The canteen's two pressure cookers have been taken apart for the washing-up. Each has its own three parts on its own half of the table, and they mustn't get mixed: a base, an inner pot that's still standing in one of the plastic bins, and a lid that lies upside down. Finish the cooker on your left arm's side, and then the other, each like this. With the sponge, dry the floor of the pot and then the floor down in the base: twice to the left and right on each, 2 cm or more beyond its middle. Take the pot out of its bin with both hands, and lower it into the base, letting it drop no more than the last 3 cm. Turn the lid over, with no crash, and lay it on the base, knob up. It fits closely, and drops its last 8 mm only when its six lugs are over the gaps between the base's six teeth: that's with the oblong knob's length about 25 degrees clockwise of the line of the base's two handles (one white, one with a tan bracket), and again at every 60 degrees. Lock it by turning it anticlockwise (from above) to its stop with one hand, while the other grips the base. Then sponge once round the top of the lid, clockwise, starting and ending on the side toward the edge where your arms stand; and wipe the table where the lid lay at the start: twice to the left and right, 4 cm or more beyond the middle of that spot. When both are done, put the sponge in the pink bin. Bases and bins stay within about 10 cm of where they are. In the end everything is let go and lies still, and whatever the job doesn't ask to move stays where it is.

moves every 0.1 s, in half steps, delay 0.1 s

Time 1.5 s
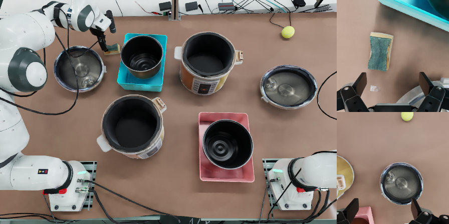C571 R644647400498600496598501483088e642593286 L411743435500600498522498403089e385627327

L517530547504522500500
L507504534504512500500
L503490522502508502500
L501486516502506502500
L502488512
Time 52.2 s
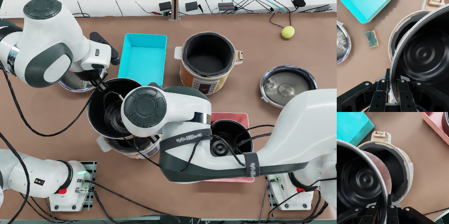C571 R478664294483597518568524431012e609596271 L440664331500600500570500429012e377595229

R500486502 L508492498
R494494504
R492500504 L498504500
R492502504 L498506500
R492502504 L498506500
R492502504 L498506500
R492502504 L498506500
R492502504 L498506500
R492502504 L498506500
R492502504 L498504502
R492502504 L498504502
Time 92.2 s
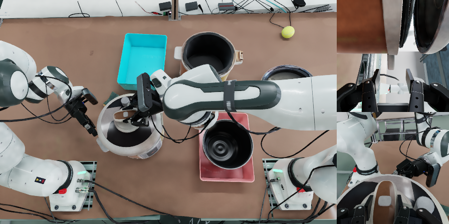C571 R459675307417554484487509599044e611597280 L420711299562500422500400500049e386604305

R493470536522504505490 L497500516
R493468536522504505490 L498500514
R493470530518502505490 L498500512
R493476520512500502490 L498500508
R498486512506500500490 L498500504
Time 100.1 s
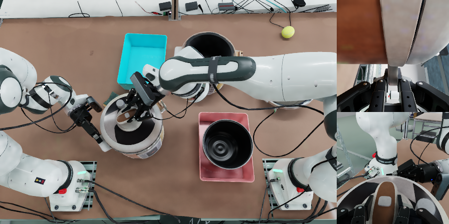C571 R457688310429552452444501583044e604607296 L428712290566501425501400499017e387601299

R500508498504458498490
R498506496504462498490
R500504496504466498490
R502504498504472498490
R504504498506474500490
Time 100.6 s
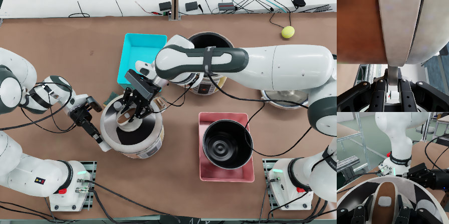C571 R458687310439551439430502571045e601612301 L428711290566501425501400499017e386601299

R504504498506480500490 L500500496
R504506498506482500490 L500502496
R504506496508484500490 L500502496
R504506496508486500490 L498502496
R504506496508486500490 L498502496
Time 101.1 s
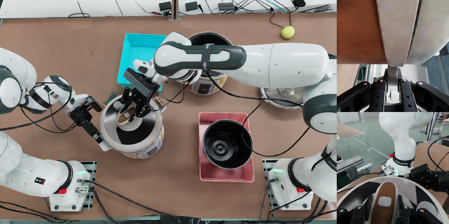C571 R457687310441551437428502569045e600614303 L428711290566501425501400499017e386601299

R504506496508486500490 L498502496
R504506496508486500490 L498502496
R504506496508486500490 L498502496
R504506496508486500490 L498502496
R502506496506490500490 L498502494
R502506494504494500490 L498502494
R502506494 L498502494
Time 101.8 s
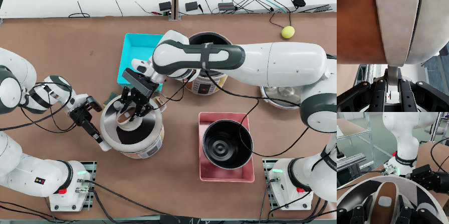C571 R458687310444552436425501566047e599615303 L428711290566501425501400499017e386601299

R502506494 L498502494
R502506494 L498502494
R502506494502496500522 L498502494500500500523
R502506496502498500522 L498502494500500500523
R502506496500498500522 L498502494500500500523
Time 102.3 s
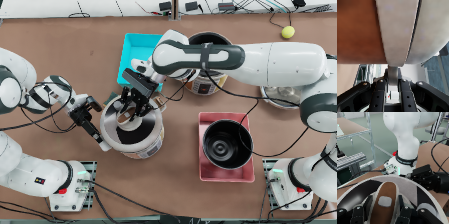C571 R458687310445553435424499565051e599615303 L428710290566500425500400500026e386601299

R500506498500500498518 L498510498502500502514
R502508494496502496505 L498522500504500504500
R504510492494502494500 L498522500
R504510492496504496500 L498522500
R502506494496504496500 L498522500
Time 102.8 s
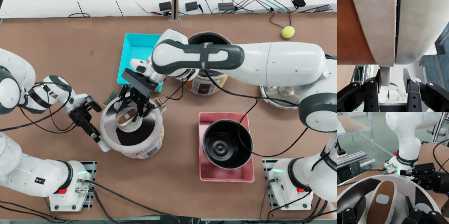C571 R458688310445553435423498564069e598615304 L428709289566499425499400501040e386600298

R502502494 L498522500
R502498494 L500522500
R502498494 L502522500
R502498494 L502518500
R523454521 L467512541
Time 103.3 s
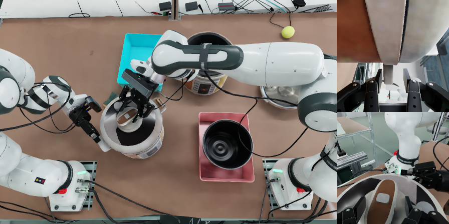C571 R458689310445553435423500564069e599615304 L428710289566501425501400499040e385600298

R545408547 L431506584
R568372560512500490500 L435458582511502518500
R560392552512500490500 L452450567509500518500
R569392546525500481500 L479404535517502531500
R549436526520498485500 L498408512517502525500
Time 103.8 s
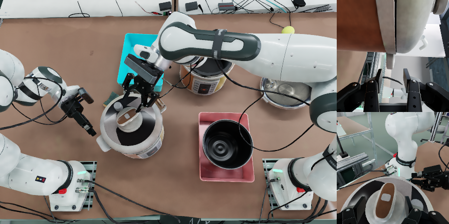C571 R465672317447557438424500565069e604610301 L418707300566512425511401494040e381597291

R581466543525498481500 L505392522529502539500
R612492566527498477500 L509386532538502549500
R645506587531500473500 L512418576546500561514
R667508595533500471500 L514450615552500566514
R677506594533500469506 L517488651552500566524
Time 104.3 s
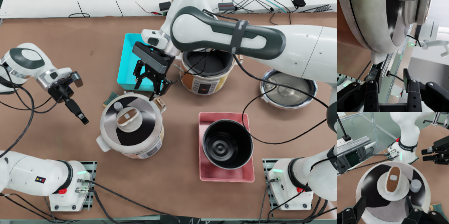C571 R482669329456573448424500565069e611603296 L418691310557548433542413474053e376590265

R679502588535500469506 L517514673548500564512
R677502584535500471507 L518532685542500561521
R676502582535498471500 L520540691540498561511
R676504582535496471500 L520568683538496559518
R675504584533496471500 L523594671538496557508
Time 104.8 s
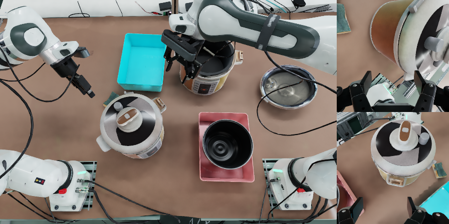C571 R511669346471590466425501566076e620597289 L418694342532586460574451453075e378590260

R675504584533496473500 L524636623532496549509
R675504584533496473500 L524666579527496541500
R676502582533494473506 L521688539521498535500
R674500582533494471506 L516698514519498531500
R660498573531494475506 L514684502517498527500
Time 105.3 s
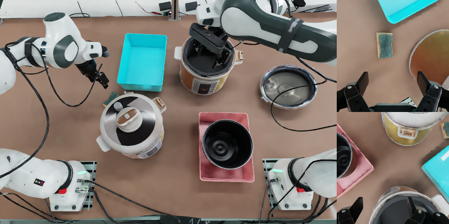C571 R541671364488598485425501567082e627593282 L419721359507598483586485450084e385591272

R644498567529494477500 L514668498515498522500
R610498552523494483500 L514630496509500516500
R585500539518494487500 L516600499506502512500
R555498522512494492500 L516564501502502508500
R536498513508494496500 L516538501
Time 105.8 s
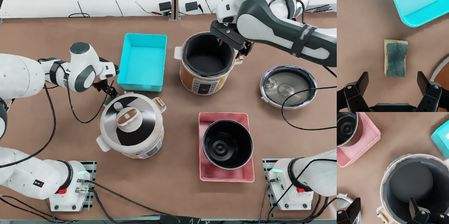C571 R559671373499600497425501567083e631591278 L418743359497600493588499452084e390594283

R526496509506494498500 L516524501
R522494509506494498500 L516518499
R522494509506494498500 L514518498
R522494507506494498500 L514518498
R520494505504496498500 L514518498
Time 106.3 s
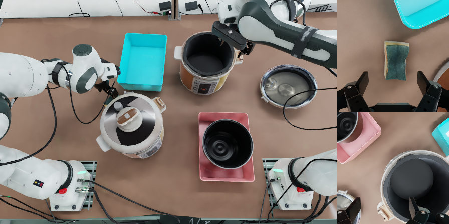C571 R561671374499600499425500566083e631591277 L419744359497600494588500452084e391595285

R514496502 L512516500
R506498500 L508512504
L504506508
L500502506
L498498504
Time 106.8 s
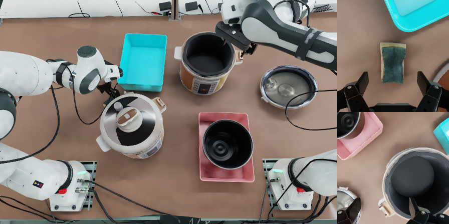C571 R563670374500600500424500565083e632590275 L421746359496600492587500451084e393596287

L498496500
L496496498
L496496498
L496496498
L496496498
L496496498
L496496498
L496496498
L500496494502470500500
L504496492506442500500
L508496488508420500500
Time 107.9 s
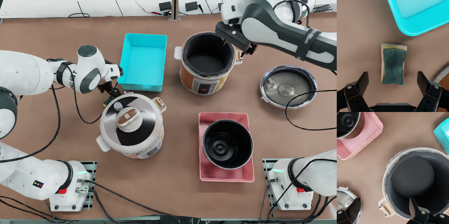C571 R563671374500600500424500565083e632590275 L421746359496600492592501462084e393596287

L512496484510410498500
L515496480512406498500
L517494477512404496500
L517492475512404494500
L517490477510404494500
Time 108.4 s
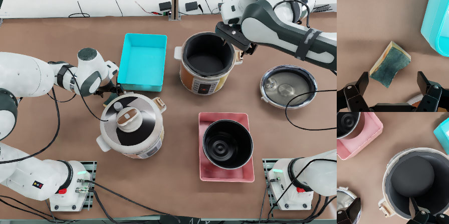C571 R563671374500600500424500565083e632591275 L423747358497600497598503521084e393596287

L511488478508432494500
L509488482504460494500
L506488486504482494500
L504490488502490494500
L504492488502494494500
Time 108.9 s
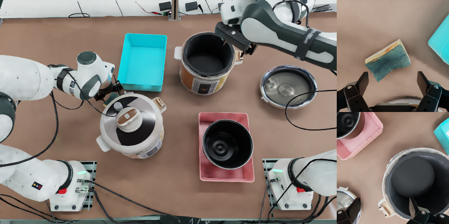C571 R562671374500600500424500565083e632591276 L423747357498600499588502548084e393595285

L506492488502496496500
L504492488
L504492490
L502496494
hold
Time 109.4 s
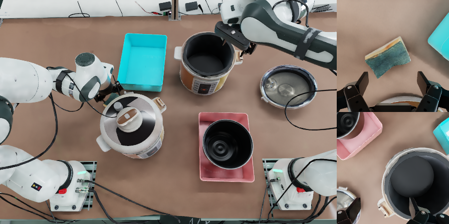C571 R562671374500600500424500565083e632591276 L424746355500600500587500549084e392594283

hold
L500502504
L500502504
L500502504
L500502504
L500502504
L500502504
L500502504
L500502504
L496502506500532500500
L492504508500562500500
L488504510500586500500
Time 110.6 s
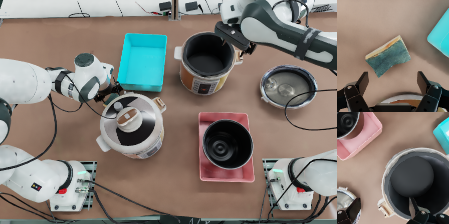C571 R562671374500600500424500565083e632591276 L424746355500600500592500538084e392594282

L484504511500596500500
L484504511500600500500
L486504512500602500500
L488504510500604500500
L488506510500604500500
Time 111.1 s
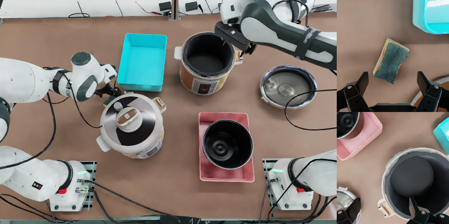C571 R562671374500600500424500565083e632591276 L421746357500600500597500475084e391594283

L492506508500574500500
L496506506500542502500
L500506504500518502500
L502506504500510502500
L502506504500508502500
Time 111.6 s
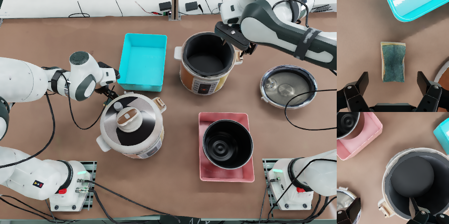C571 R562671374500600500424500565083e632591276 L420746357501600500586499449084e391594283

L500506504500506502500
L498506506
L498506506
L498506506
L500506504
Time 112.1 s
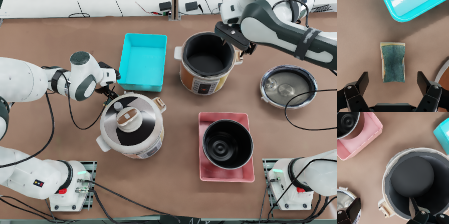C571 R562671374500600500424500565083e632591276 L419746357500600500584500446084e391594283

L502504502
hold
hold
hold
hold
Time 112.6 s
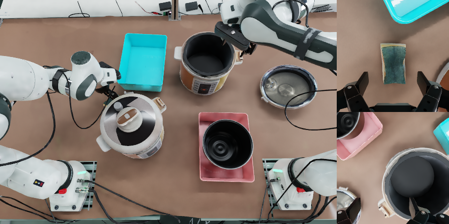C571 R562671374500600500424500565083e632591276 L420746358500600499584500446084e391595286

hold
L500530498
L500562498
L500574498
L498578494
L498558496
L500538500
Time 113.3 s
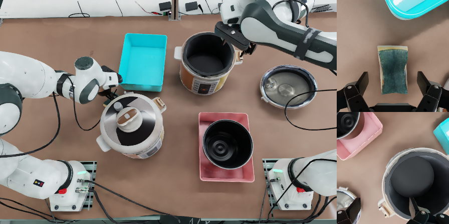C571 R562671374500600500424500565083e632591276 L420757357500600499584500446084e394598292

L500516504
L500502504
L500496504502498500460
L498494502502498500460
L498496500500498500460
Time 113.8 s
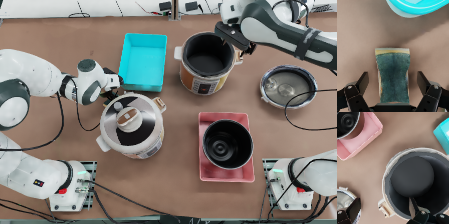C571 R562671374500600500424500565083e632591276 L420759358500600499584500446066e395600295

L498496498500498500460
L498496498500498500460
L498496498500498500460
L498496498500498500460
L498496498500498500460
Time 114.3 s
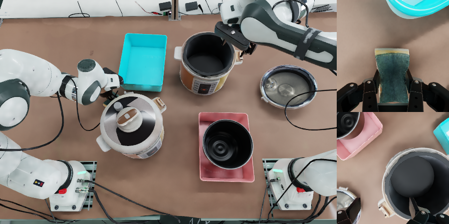C571 R562671374500600500424500565083e632591276 L420759358500600500584500446046e395600295

L498496498
L498496498
L498496498
L500496498
L500440498502496500490
L500384498502490500490
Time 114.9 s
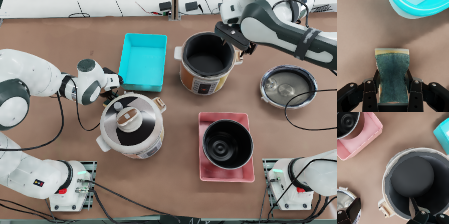C571 R562671374500600500424500565083e632591276 L420759358500600500585500447046e393598291

L498332496502486500490
L498298492504484500490
L498286488504484500490
L499290484504484500490
L499300484504484500490
